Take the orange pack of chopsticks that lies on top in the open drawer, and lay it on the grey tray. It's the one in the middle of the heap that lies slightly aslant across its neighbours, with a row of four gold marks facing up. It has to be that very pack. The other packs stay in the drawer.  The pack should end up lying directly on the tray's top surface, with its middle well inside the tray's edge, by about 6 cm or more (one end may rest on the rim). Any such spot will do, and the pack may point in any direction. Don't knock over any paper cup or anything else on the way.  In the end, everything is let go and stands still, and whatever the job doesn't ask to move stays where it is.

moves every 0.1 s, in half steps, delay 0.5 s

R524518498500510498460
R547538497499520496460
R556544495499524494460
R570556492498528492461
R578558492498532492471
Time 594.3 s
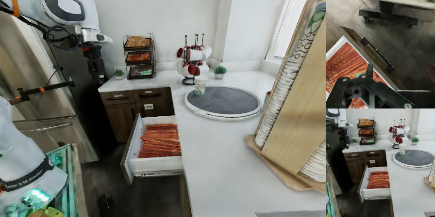C530 R419545384496598478428512568088e357461301

R582562491498534490481
R564546493496526493491
R564546493496526493500
R568548494498528490500
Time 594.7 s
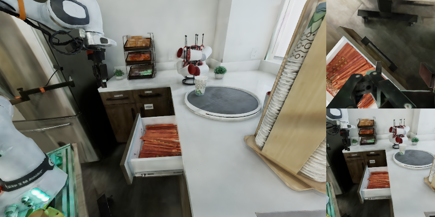C530 R425551384495598479435512575054e359460303

R579554494497532488500
R562542494498526492500
R564546493496526493500
R570548494496528493500
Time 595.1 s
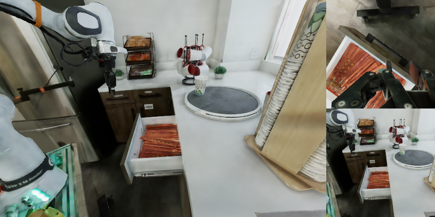C530 R435559383494598479446514583035e365459308

R581552495498532490500
R565540497498526492500
R569542498496526493500
R574544499496528493500
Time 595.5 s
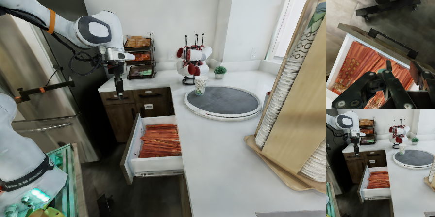C530 R443566382494598480458516589035e371458313

R584552499496532491500
R567542498496524493500
R569546498496526493500
R574548499498528492500
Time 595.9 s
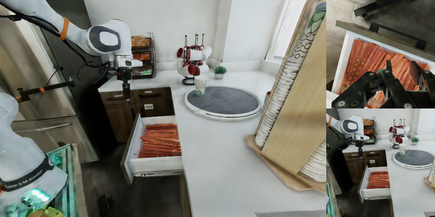C530 R452574381495598480471517594035e378458317

R584554499498532490500
R567542498498526492500
R569546498496526493500
R574550499496528493500
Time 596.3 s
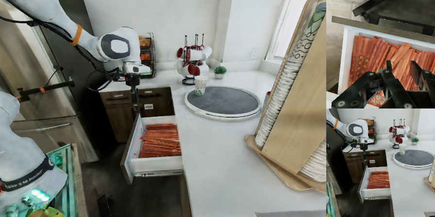C530 R461581381495598480484519597035e386460322

R582556497496532491500
R567544498496524493500
R567550498499526494500
R566548499498526492500
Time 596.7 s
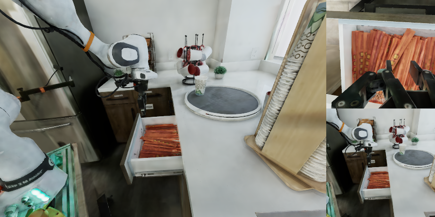C530 R470588380495598481498519598035e394462325

R565546497498526492500
R561542496496522493500
R549532499497516495500
R543528500497514495500
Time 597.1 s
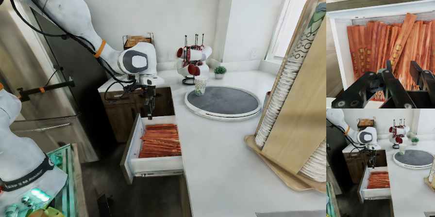C530 R478595379495598480511520597035e403465329

R537522500499512494500
R534520498499512494500
R530516497497510497500
R530516497497510497500
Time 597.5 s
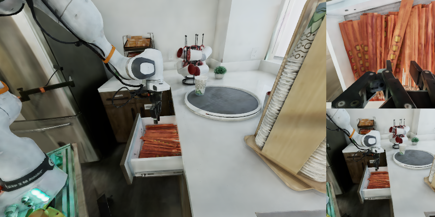C530 R485601379496598481523520595035e409469331

R528514497497510497500
R528516497497510495500
R526514496497508495500
R520510497497506497500
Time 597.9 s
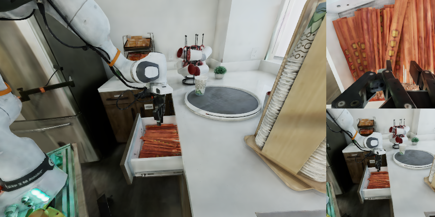C530 R489605379496598481528520594035e413471333

R516504498
R514502499
R512500497
R511500495
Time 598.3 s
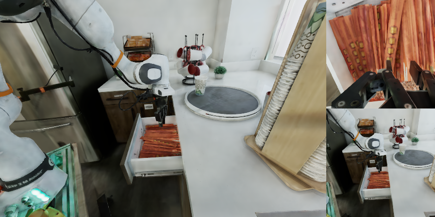C530 R491607379496598481532520593035e415473334

R509500496
R505500497
hold
hold
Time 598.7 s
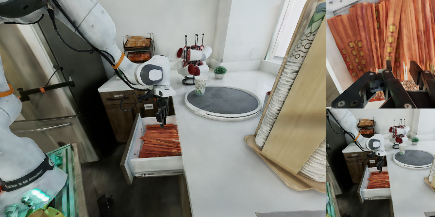C530 R492607379496598481533520592035e416473334

hold
hold
R500526490
R501554479500502500500
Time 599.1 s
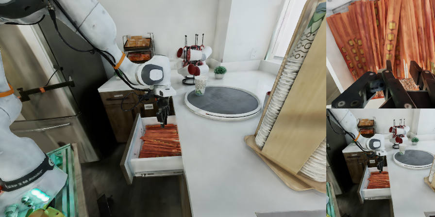C530 R493607379497598480533520592035e416474334

R502580473500504500500
R503592470502506500500
R501578477
R498566482
R497552488
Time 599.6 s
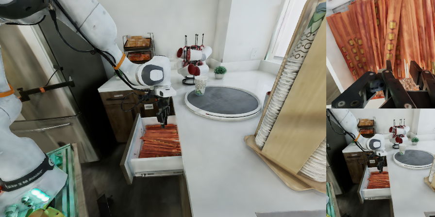C530 R493609378496598479534521592035e418475335

R496542491
R497530495
R497526495
R497522495
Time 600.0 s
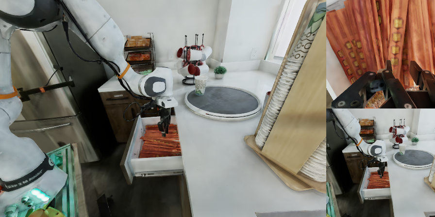C530 R494622373495598479536521591035e422479336

R497520495
R497520495
R497518495
R495518495
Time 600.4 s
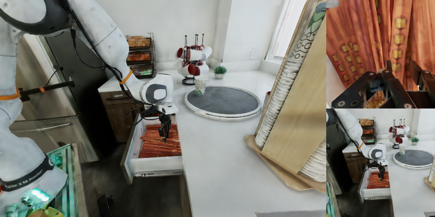C530 R494627372495598479536521591035e425482338

R495518495
R495514497
R497510497
R498506499
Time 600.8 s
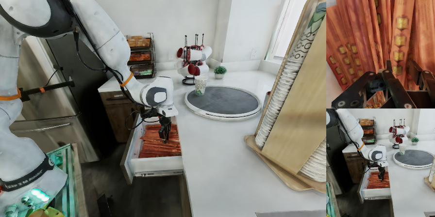C530 R494630372495598479536521591035e427483338

hold
hold
hold
R498500499501500498464
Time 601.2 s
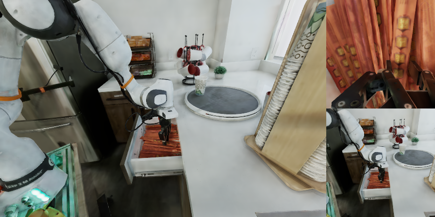C530 R494633371495598479536521591035e427484338

R496500499501500498464
R495500497501500498468
R495498497500500498478
R495496497500500500479
R496496499500500500479
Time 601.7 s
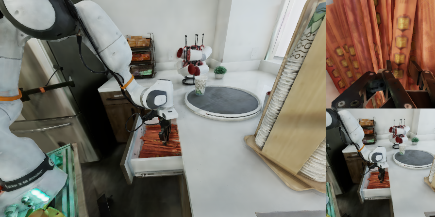C530 R494633371495598480536521591032e428485338

R496492499500500500479
R496488499
R496478499
R496468499
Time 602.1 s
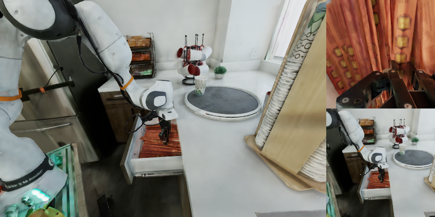C530 R494633371496598480536520591020e428485338

R493454496498508500490
R489442490499518502490
R486436485499530502490
R482434484499536504490
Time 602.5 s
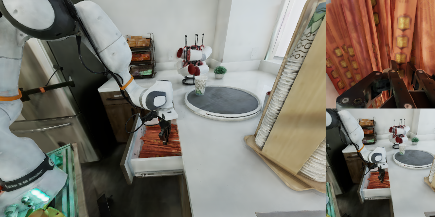C530 R494633371496598481537519591020e427484338

R481450488499528506490
R482466494499518506490
R484480500499510506490
R484488504501506506490
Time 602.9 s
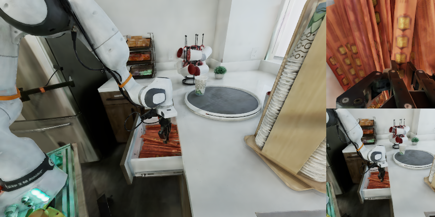C530 R495628370497598481542519589020e425481337

R486492503501506506490
R489490505501504506490
R491490504499502506490
R495490503
